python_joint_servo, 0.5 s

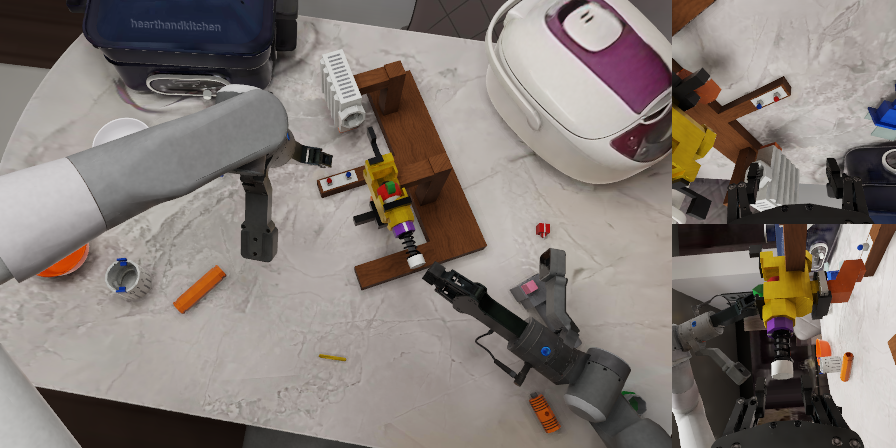R joints -8 64 -25 -112 136 29 21, 367 -89 184, 45 89 3, -2 4 -100, 33. L joints -124 31 128 -91 7 -33 -46, 507 140 206, 32 -12 -94, 1 99 -12, 64. Camera 178 29 949, 30 5 -95, 16 -99 0
right.servo_j([-0.136, 1.125, -0.444, -1.960, 2.371, 0.501, 0.363])
right.gripper.move(0.033)
left.servo_j([-2.165, 0.536, 2.234, -1.593, 0.117, -0.573, -0.810])
left.gripper.move(0.064)

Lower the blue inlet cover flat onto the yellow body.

right.servo_j([-0.150, 1.110, -0.418, -1.956, 2.364, 0.521, 0.351])
right.gripper.move(0.035)
left.servo_j([-1.993, 0.869, 2.248, -1.651, 0.795, -0.662, -0.453])
left.gripper.move(0.065)
